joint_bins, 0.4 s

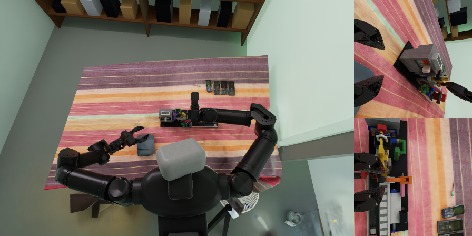R joints 95 -137 -75 -114 -142 4 -69, 442 -110 149, 32 -3 -95, -7 -100 0, 28. L joints 102 106 38 -98 55 -35 -5, 353 225 85, 48 -73 -49, -83 -56 1, 57. Camera 66 0 1286, 30 0 -96, -5 -100 -2

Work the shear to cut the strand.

127 129 127 125 127 128 126 84 128 128 128 128 128 128 128 160
